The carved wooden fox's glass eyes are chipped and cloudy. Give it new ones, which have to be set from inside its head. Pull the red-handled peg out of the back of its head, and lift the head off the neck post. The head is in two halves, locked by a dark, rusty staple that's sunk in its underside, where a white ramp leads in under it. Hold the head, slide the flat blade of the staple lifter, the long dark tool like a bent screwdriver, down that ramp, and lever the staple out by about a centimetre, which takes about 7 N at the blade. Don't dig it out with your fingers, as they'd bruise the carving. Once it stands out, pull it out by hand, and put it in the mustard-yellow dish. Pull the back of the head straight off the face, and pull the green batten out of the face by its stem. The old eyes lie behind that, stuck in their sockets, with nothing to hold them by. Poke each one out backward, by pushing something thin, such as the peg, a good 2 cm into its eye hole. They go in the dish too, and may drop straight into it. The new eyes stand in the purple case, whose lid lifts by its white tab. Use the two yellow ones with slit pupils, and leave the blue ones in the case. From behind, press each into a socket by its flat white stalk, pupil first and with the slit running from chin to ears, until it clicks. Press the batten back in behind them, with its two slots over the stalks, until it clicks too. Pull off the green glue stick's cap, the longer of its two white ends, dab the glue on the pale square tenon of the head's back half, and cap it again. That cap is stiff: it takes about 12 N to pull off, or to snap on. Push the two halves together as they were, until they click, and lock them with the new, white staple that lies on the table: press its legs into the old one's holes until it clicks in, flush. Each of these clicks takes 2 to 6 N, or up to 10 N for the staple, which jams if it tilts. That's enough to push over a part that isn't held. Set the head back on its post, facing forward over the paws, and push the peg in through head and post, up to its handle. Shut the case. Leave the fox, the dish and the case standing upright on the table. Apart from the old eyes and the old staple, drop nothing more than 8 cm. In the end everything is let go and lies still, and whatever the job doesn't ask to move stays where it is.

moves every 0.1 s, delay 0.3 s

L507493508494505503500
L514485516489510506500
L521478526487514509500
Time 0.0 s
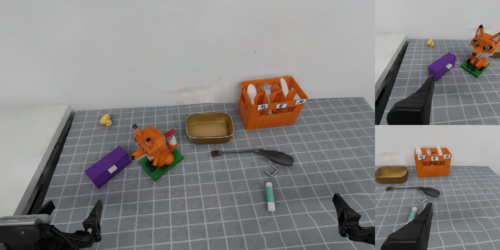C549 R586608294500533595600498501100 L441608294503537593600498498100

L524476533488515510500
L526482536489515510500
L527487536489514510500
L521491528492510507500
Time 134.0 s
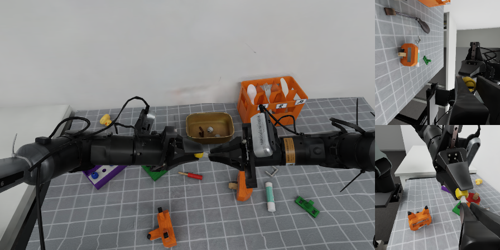C549 R510596311403524510510499599003 L506591315593532516533406496027

R499497498
R499498498 L488498499
R500498499 L477495497
R502505495501499499498 L470500495502500507500
R505512491502499497498 L469508492504500514500
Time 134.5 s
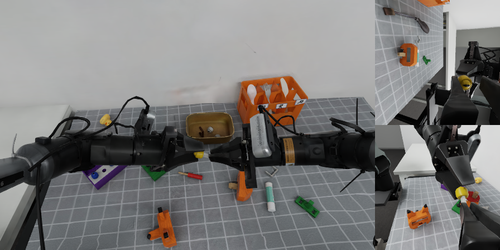C549 R510596311404525510510499599003 L506590314593532516533406496034

R506515489502499496498 L475516492506501520500
R506515490502500496498 L481520493507501522500
R506513492503500496498 L483523497508501523509
R506512494503500496498 L484522500509500523509
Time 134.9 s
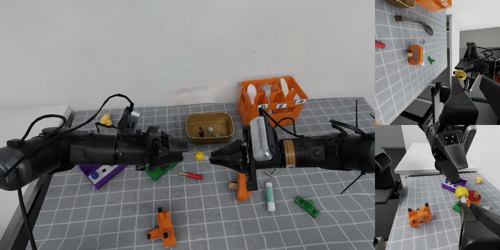C549 R511598310404526509509498600003 L497589313591538517540409492034

R506511495503501496498 L486521501510501523512
R506510495503501496498 L485519503511501523508
R506510495503501496498 L484518504512500523511
R506509495502501496498 L483517506513500522508
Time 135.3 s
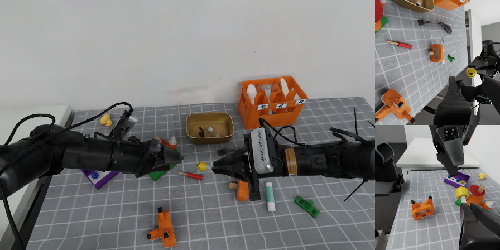C549 R512602307405529508507496600003 L492596311580557520560422483044

R506510494502501496498 L482518506513500522511
R506510494502501496498 L480520505513500522508
R506511494503501496498 L478522504512500522511
R506511494503501496498 L477523504513500521508
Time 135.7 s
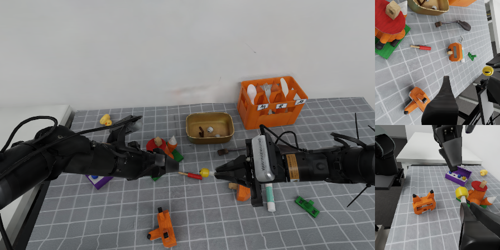C549 R514605305406533508507494600003 L488602310565571525576441472059

R506511494503501496498 L476523504514501521511
R506511494503501496498 L476522504514502521508
R506511494503501496498 L476521504515504520511
R506511493503501496498 L476520505515505519508
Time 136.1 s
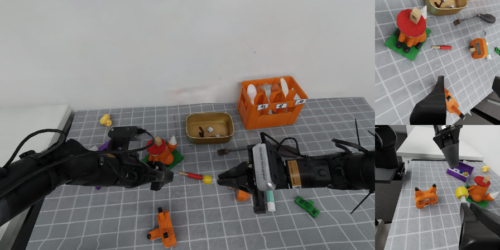C549 R515609303407536509506491599003 L482610310548581534586465464074

R507511493503500496498 L477519505515508518511
R507511494503500495498 L478518505515510517507
R507511494502501495498 L479516505514512516509
R507511494502501495498 L480515504513514516506
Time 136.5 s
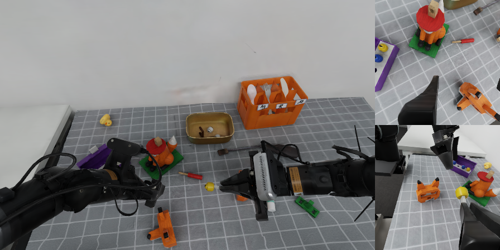C549 R517613300409540509505489599003 L474618309530585542589490456088

R507511493502500496498 L481514503512515515500
R507511494503500496498 L482515502510516515500
R508511494503501495498 L484516500508518514500
R509513493502501495498 L486517497506519513500
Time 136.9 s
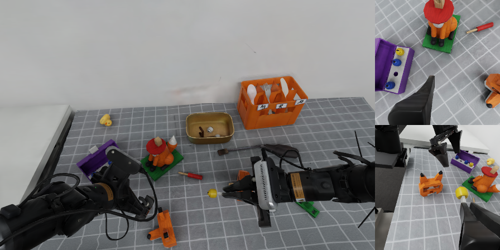C549 R518616298410544509503487599003 L466625308520584550581514444099

R510514492502501494498 L491518493504521510500
R511515491503500494498 L496518490503523508500
R512517490503500493498 L506515488501522503500
R509512493503500495498 L512510488499517498500
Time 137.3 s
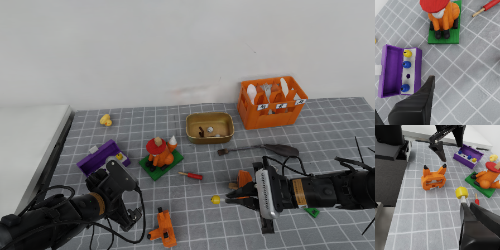C549 R520620296412547509502484599003 L459631307516584553566530432099

R510512493503501495498 L519509484496517494500
R509513492503501495498 L528507479492515488500
R510514491503500494498 L535506474489515484500
R507513492502500494498 L538504472487513483500
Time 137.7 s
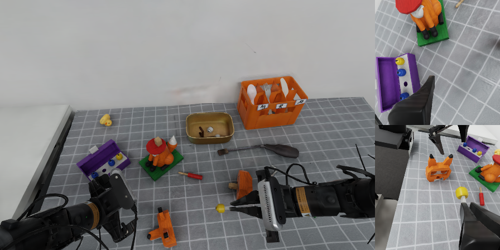C549 R523624293415552510500481598003 L458635303524584550547535419099

R505511493501500495498 L535503473487511484500
R504509494501501496498 L529502476488508487500
R502508496501501497498 L525503480490507490500
R499507497 L521504484491507493500
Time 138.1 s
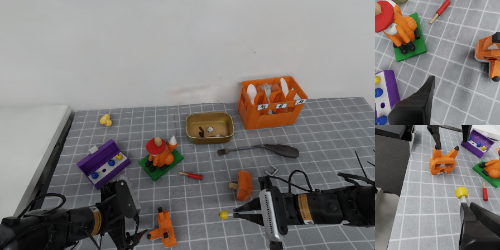C549 R525628290418556510498479598003 L467636297541583538540521411099

R498506497 L518505486493507494500
R499507497499501497498 L516504489494506495500
R500507497499501497498 L515502491495505496500
R500507498499501497498 L514501492496505496500
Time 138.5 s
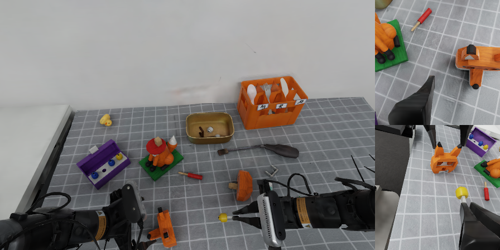C549 R524629290419557511497477597003 L473637291550582528536509407099

R500506499 L514501493496505496500
R500506499 L514501493496504495500
R500505499 L512500494496504496500
R501504500 L510499496497503496500
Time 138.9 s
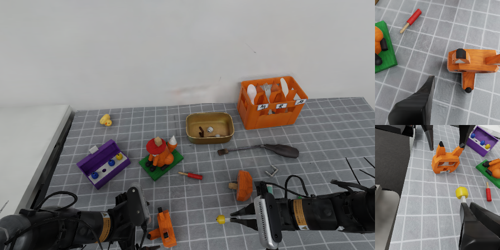C549 R523630289419558511497477597003 L476638289552582522532505405099

R502504500 L508499497498502497500
R503504500 L507499496498502497500
R503504500 L506499497498502498500
R503504500 L506499497498502498500
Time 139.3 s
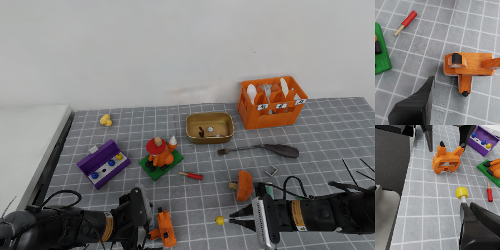C549 R523630289419558511497477597004 L477638288554582519530502405099

R502503500 L505499497
R502502500 L503500498
R501502500
hold
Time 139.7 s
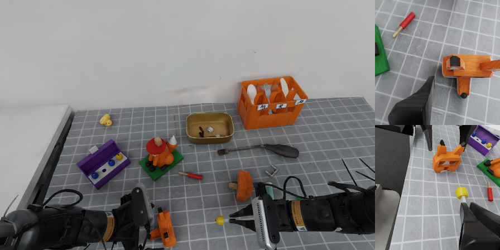C549 R523630289420559511497477597004 L478638288555581518530501404099

hold
hold
hold
L505505501
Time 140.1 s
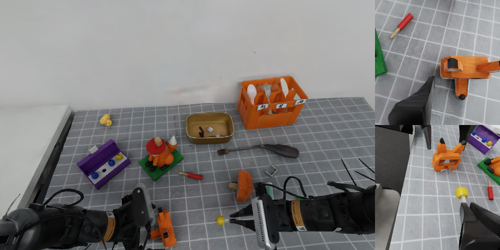C549 R523631289420559511497477597004 L479638287556581517529500404099

L509510502
L510512504
L508511505
L505509505502499500500
L504507504
L505507504
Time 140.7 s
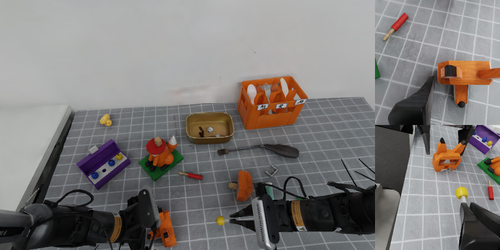C549 R523631289420559511497477597004 L482641287557581515528499404099

L506506503
L506506503
L504504503
L502502502
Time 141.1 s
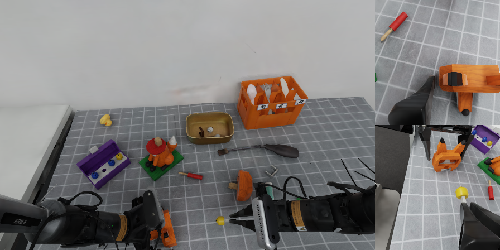C549 R523631289420559511497477597004 L484644288556581516528500404099

hold
hold
hold
L501499501500499500460
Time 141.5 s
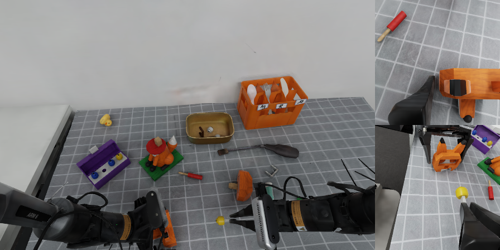C549 R523631289420559511497477597004 L485645289556581517528500404099

L501499500500499500460
L500500500500499500460
L499500501501500500460
L499500500500500500460
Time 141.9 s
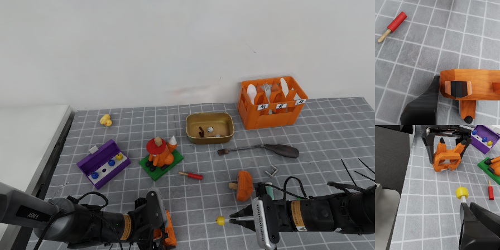C549 R523631289420559511497477597004 L485645289556581517528500404083

L499500499500500500460
hold
hold
hold
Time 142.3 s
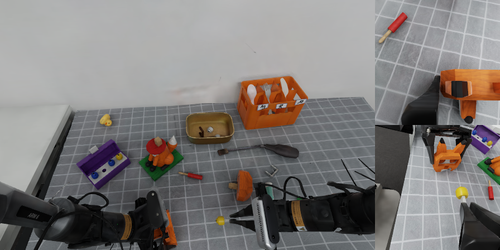C549 R523631289420559511497477597004 L485645289556581517529501404082

hold
L500494499
L499488499
L502477502502501500490
L504470505505502501490
L517474511509507501490
L529482513512512500490
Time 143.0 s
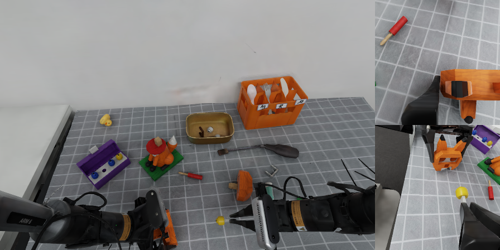C549 R523631289420559511497477597004 L486642288557580517528500404082

L536487515514514499490
L535489515513513499490
L529492513511510499490
L524494509508507500490
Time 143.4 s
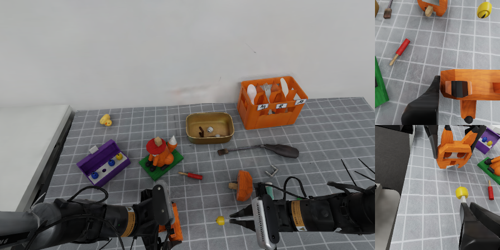C549 R523631289420559511497477597004 L491635290560578518519509402082

L521496506505505500490
L518497505504503501490
L515498505503502501490
L512498505503501501490
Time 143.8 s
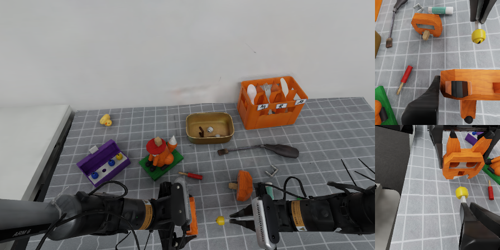C549 R523631289420559511497477597004 L501633292564575519507519402082

L511498505503501500490
L510498504
L510498504502501500490
L510498504502501501490
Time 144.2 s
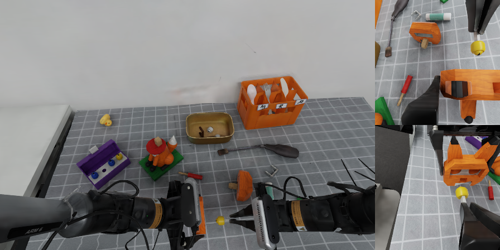C549 R523631289420559511497477597004 L505633293564574519503522402082

L508498504
L505499504
L503499504
L502499504
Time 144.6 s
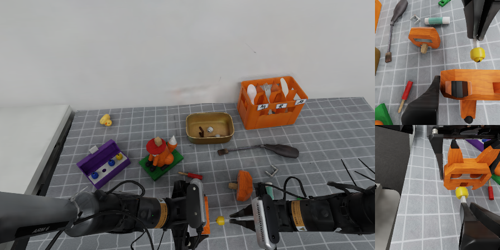C549 R523631289420559511497477597004 L508633293564574519501524403082

L502499504
L502499504
L502499504
L501499502
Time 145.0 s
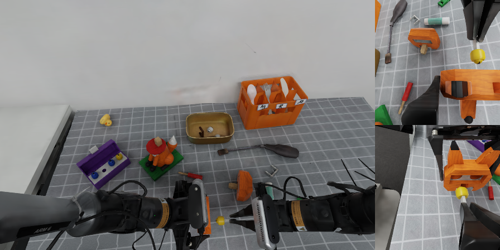C549 R523631289420559511497477597004 L508633293564574519501524403082

hold
hold
hold
R496498498
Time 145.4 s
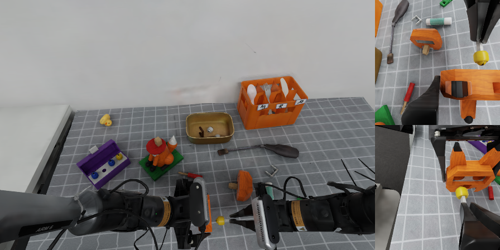C549 R523631289420559511497477597004 L509632294564574520501524403082

R492497497502500500498
R490497498
R490498501
R490498502
R489498503
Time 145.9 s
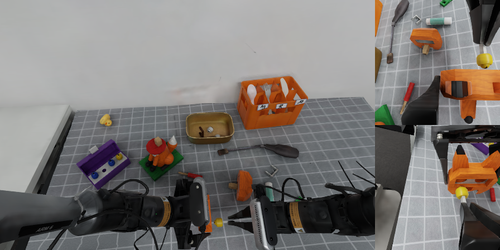C549 R522631288420559511497478597004 L509632294564575520502524403082

R491498504
R493498505
R493497504
R492497504 L502498499
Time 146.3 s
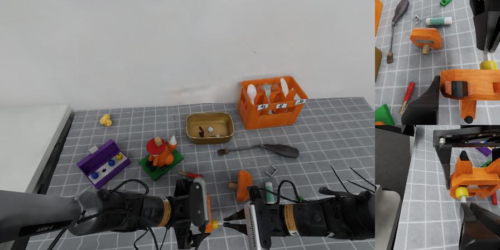C549 R519631287421560512497477597004 L508633294563575520502524403082

R491497503 L502498499
R491496503 L503498499
R487495504 L503497499
R484495504 L504497500
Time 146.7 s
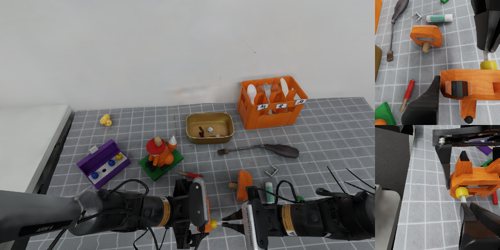C549 R518632287422561512498477597004 L508633294562576520502524403082

R482494504501499503498 L504496500
R484493504501499503498 L506495500500501497490
R483492504502498504498 L508493500500501496490
R481491504502498504498 L509492500500501495490
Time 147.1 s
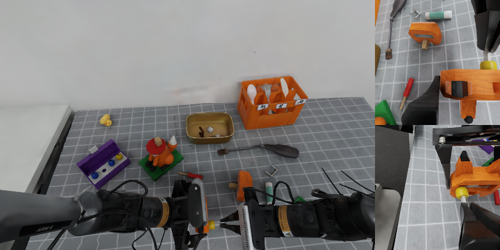C549 R517633287423562512498478598004 L507634294561577520501524403082

R479490504502498505498 L509492500500501495490
R477489503503498505498 L511490500500501495490
R479487504503498506498 L512489500501501494490
R481486504503498506498 L514488500500501493490
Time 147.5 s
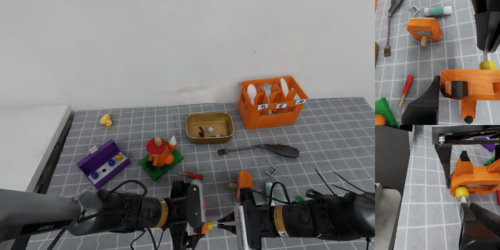C549 R516634287424563512498479598004 L505635294559578520501524403082

R482485504503498507498 L515487500500501493490
R483485503503497507498 L515487499500501492490
R483485503503497507498 L515487500500501492490
R483485503503497507498 L515487500500501493490
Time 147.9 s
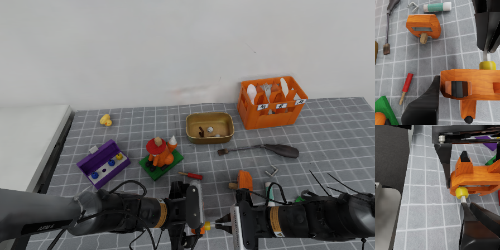C549 R515635287425565513498479598004 L504636294558579520500525403082

R483485503503497507498 L515487500500501493490
R483485503503497507498 L515487500499500493490
R483485503503497507498 L515487500500500493490
R483484503503497507498 L515487500500501493490
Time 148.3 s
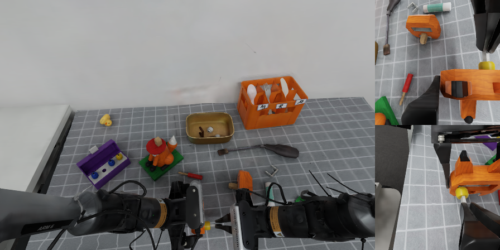C549 R515635287425565513498479598004 L504636294558579520500525403082

R483485502503497507498 L514487501500501493490
R483485502503497507498 L514487501500501493490
R483485502503497507498 L514487501500501493490
R483485502503497507498 L514487501501501493490
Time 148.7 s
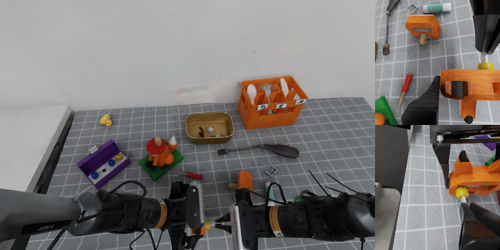C549 R515635287425565513499479598004 L504636294558579520500524403082

R500500500500500500498 L514487501501501493490
L514487501501501493490
R498499500 L514487501500501493490
R497498500 L513488500500501494490
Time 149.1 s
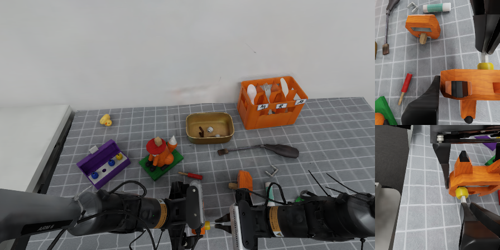C549 R515635287425565513499479598004 L504636293558579520500524403082

R497498500 L513488501500501494490
R501496501 L512488501501501494490
R504494501501499502498 L512488501501501494490
R507493502501499503498 L511489500501501494490
